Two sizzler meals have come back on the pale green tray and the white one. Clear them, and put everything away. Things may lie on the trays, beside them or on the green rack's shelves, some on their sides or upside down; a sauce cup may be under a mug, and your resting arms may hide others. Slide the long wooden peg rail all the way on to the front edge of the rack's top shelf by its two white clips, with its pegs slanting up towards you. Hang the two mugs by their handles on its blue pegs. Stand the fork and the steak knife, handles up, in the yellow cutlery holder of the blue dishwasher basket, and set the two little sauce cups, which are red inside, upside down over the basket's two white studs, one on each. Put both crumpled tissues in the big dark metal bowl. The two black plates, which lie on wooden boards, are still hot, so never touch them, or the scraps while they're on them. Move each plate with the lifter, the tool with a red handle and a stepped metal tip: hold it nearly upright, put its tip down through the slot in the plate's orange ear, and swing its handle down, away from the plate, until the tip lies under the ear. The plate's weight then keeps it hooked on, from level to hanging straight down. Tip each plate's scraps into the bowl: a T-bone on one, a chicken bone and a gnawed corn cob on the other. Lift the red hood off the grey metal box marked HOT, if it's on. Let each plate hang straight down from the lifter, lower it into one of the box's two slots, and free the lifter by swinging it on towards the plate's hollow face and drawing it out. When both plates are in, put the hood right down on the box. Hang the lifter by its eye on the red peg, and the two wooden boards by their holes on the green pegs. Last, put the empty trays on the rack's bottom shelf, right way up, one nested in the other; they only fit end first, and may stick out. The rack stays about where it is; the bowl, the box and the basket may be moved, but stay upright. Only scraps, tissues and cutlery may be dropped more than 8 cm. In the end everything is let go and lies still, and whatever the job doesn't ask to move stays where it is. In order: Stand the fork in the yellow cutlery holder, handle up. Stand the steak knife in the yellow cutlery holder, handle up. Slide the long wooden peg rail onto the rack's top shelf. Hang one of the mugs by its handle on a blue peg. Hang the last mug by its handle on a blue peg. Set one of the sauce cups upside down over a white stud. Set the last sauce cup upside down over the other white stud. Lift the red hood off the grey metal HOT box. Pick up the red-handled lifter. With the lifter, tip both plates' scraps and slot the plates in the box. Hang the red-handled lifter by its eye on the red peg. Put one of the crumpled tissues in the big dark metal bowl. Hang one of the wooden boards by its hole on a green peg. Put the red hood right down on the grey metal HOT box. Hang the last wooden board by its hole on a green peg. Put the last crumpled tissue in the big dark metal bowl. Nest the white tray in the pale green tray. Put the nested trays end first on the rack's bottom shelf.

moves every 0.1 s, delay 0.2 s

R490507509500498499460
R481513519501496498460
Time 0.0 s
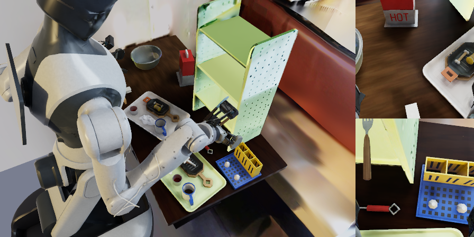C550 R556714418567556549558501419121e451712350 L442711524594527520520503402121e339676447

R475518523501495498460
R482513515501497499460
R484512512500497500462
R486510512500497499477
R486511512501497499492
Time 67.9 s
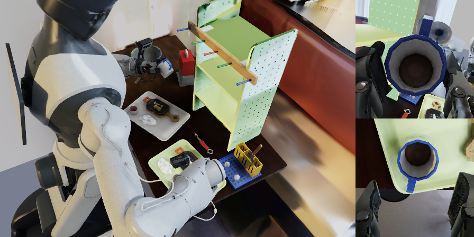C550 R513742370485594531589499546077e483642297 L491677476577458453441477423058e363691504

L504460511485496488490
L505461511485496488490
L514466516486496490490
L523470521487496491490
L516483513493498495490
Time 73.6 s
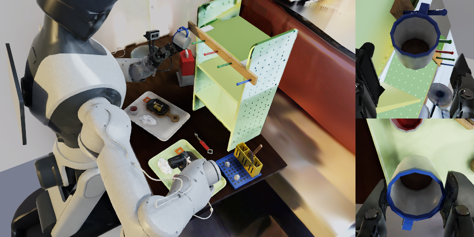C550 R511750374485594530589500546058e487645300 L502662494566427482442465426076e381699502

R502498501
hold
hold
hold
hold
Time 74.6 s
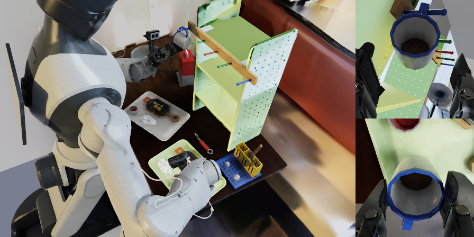C550 R511749374485594531589499546058e487645300 L502662494566427482442465426076e381699502

hold
hold
hold
hold
hold
hold
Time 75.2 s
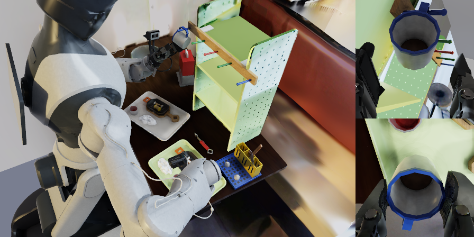C550 R511749374485594531589499546058e487645300 L502662494566427482442465426076e381699502

hold
hold
hold
hold
hold
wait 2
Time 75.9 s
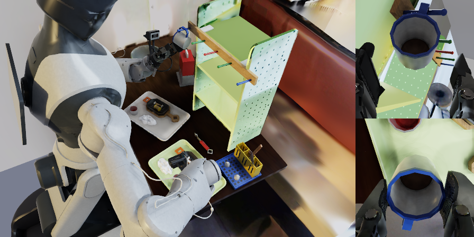C550 R511749374485594531589499546058e487645300 L502662494566427482442465426076e381699502

hold
hold
hold
hold
hold
hold
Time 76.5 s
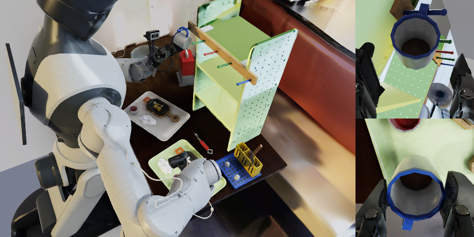C550 R511749374485594531589499546058e487645300 L502662494566427482442465426076e381699502

hold
hold
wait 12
R500486498500505502490 L487506499503499503483
R501471495499510505490 L473512498507499507483
R504470494498509504490 L472514499507500508489
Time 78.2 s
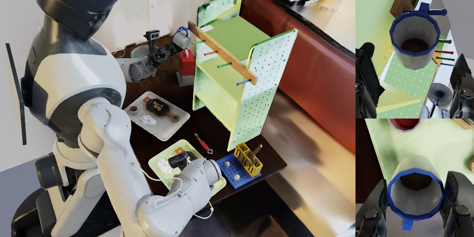C550 R511748374484594531589500545058e486645299 L501662494567428482442465426073e379698502

R506473493498511505490 L472510496509500510500
R504473491498515508490 L469508493512500513500
R506474489498517508490 L466511492514501513500
R506477488498516508490 L466516493514502513500
R505487492498510504490 L480512496508502508500
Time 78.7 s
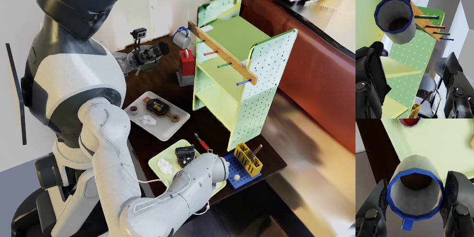C550 R511734371479592532596514524058e480641296 L486667492578444471448469420060e360685509

R505489493499509503490 L482515497507503507500
R502485493499513507490 L477521497510504509500
R504487492499511505490 L480520498509503509500
R505489492499510505490 L481522498508504507500e489481501
R503487493499512507490e497491500 L479527498509505507500e490484499
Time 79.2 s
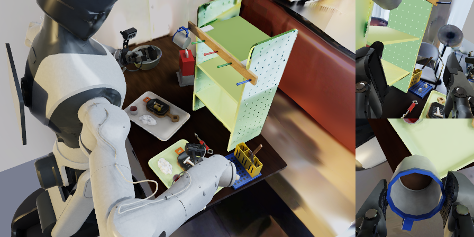C550 R513725368475590535597525503058e476638295 L475675490584464460449475418060e349667515

R503487493499511506490e497490500 L480529501509504508500
R501488492498510507490 L481530501509505507500
R501488494498511507490 L481532501509506506500
R503487495499511507490 L481533502509505507500
R502493496500507504490 L489520502505503504500
